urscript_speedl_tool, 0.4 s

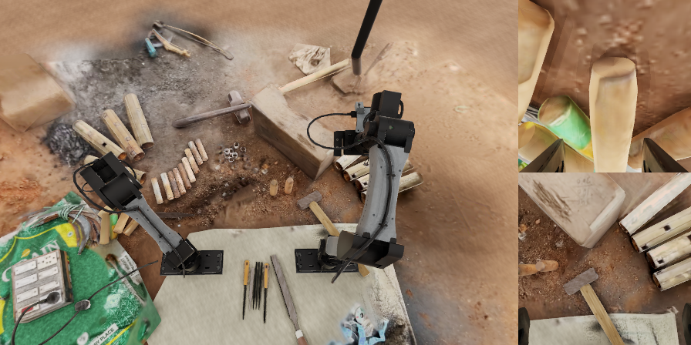R 272 662 430, 1 89 45, 100 0 -2, 98. L -544 1011 363, -26 89 -39, 97 22 -13, 49. Camera 1064, 0 89 46, 100 0 0

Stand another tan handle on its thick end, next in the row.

speedl(in_tool([0.000, 0.000, 0.000, 0.00, 0.00, 0.00]), a=5) # right
rq_move(0) # right
speedl(in_tool([0.003, -0.006, 0.034, 0.01, -0.01, 0.00]), a=5) # left
rq_move(131) # left
